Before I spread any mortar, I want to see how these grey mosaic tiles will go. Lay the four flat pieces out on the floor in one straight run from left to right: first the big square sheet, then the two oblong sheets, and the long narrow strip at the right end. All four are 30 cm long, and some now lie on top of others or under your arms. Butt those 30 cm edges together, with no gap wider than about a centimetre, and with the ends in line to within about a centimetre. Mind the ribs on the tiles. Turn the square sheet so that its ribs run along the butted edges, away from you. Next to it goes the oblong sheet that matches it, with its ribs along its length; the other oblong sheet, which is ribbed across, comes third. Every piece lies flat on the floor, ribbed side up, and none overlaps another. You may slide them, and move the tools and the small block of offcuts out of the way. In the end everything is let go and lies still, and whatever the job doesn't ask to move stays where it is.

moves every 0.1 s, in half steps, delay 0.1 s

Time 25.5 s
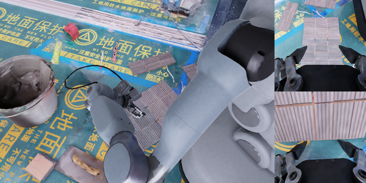C556 R621767461495600499462499593103e680655401 L498725379547582532556500417102e495626279

R444500495497478504500
R443500491497478504500
R443500489499480504500
R444500483498484502500
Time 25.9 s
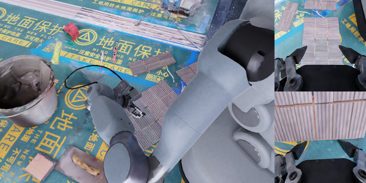C556 R611767460493600497449499586103e676657405 L498725379547582532556500417102e495626279

R447498478498488502500
R448498476497490504500e484504511
R451498470497494504500e487504506
R453498469
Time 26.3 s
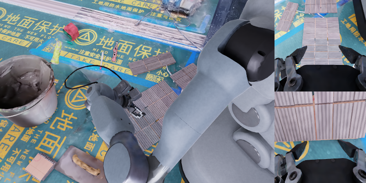C556 R603767456493600495444500583103e673658406 L498725379547582532556500417102e495626279

R459498470499500504500
R463498472
R473500481
R477500483497500504500
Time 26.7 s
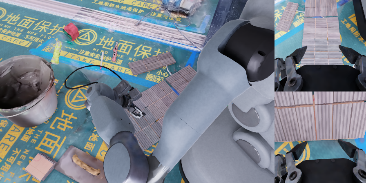C556 R595767451491599494444500583103e670660405 L498725379547582532556500417102e495626279

R484498489
R489498494
R496496499
R501494504
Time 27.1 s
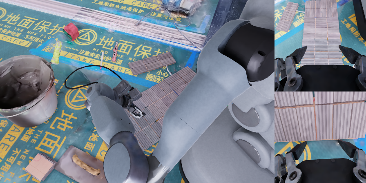C556 R594767450490599494444500583103e670660406 L498725379547582532556500417102e495626279

R498454520e520486522
R494416533500504502500e528480536
R464434552501506506500
R442470550500506508500
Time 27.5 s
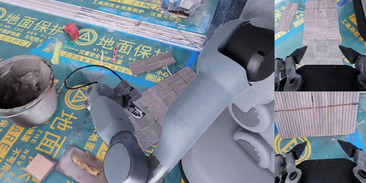C556 R593758454489599493446500584103e672658409 L498725379547582532556500417102e495626279

R443490544499506506500
R445494544497506506500e455502544
R442498548497506506500e452500548
R445500551499506504500
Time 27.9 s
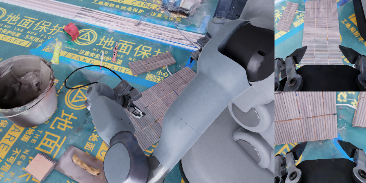C556 R581755464484598492450499587103e662659417 L498725379547582532556500417102e495626279

R442502546497506506500
R440502546497506506500
R442500548497508504500
R442498546497508506500e445490540
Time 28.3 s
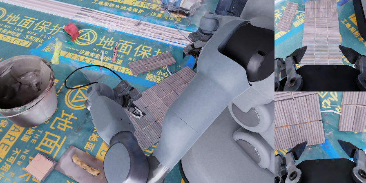C556 R569755473481598491455500589103e651659424 L498725379547582532556500417102e495626279

R440500548499506506500e447486543
R446502547499506504500
R441500542497506506500
R447500543497506506500
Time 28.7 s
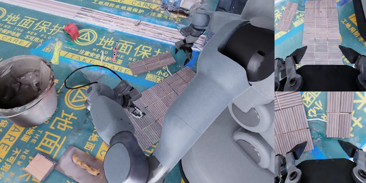C556 R557756482476597490459499591103e640657431 L498725379547582532556500417102e495626279

R454500540497506504500
R466500530
R473506521498504502500e468482527
R478512518e475482524
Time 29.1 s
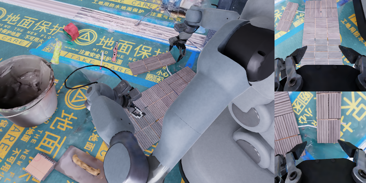C556 R549756488473596489463500593103e630654436 L498725379547582532556500417102e495626279

R487516514500500500500
R486512510500500502500
R486510508
R486506508500502502500
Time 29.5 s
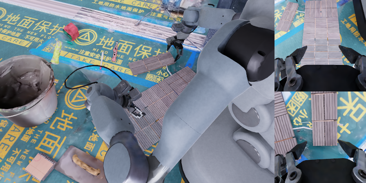C556 R547759491473596490463500593103e625651438 L498725379547582532556500417102e495626279

R486506508
R489506506
R489504506498502502500
R491502504e493490513
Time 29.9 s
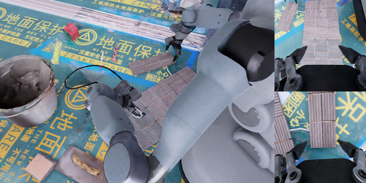C556 R545760492472595490464500593103e622650440 L498725379547582532556500417102e495626279

Re502494509
R504500503
hold
hold
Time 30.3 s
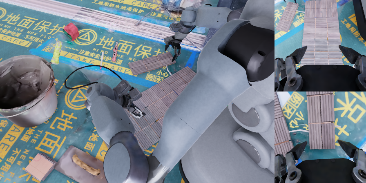C556 R544760492471595489465500594103e621648441 L498725379547582532556500417102e495626279

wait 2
R500506498
R500512498
R500512498
R496510499
